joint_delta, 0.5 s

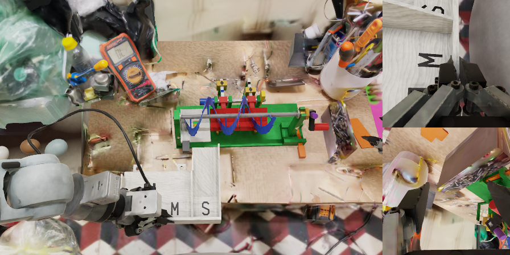R joints -66 68 54 97 147 20 70, 452 -381 132, 55 27 -79, -66 72 -21, 62. L joints -9 -25 92 -113 -36 6 19, 238 93 117, -2 -64 -77, -100 -1 4, 6. Camera 103 46 844, 44 1 -90, 1 -100 -1

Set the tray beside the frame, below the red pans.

R513527512476483573475501 L547400486510472548412494
